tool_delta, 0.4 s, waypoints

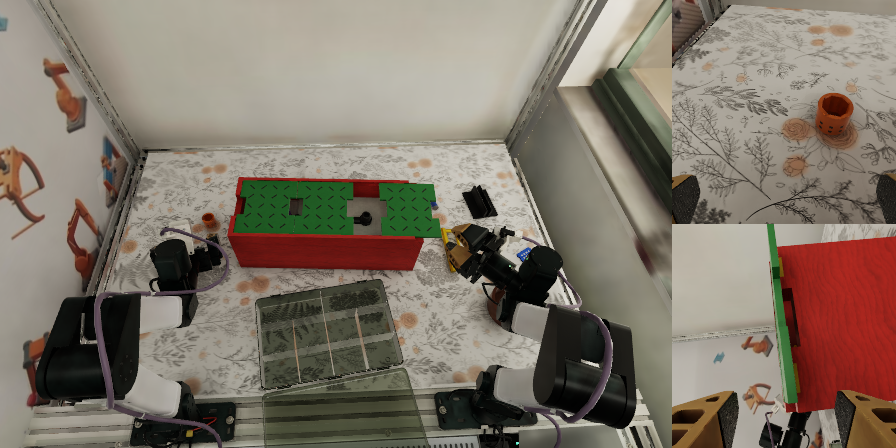R 263 724 434, -69 9 72, 0 99 -12, 50. L -347 814 472, -23 43 87, 97 1 25, 93. Camera 879, 1 84 54, 100 -1 0

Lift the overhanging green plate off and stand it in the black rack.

R493497504508491491499 L500500500500500500500
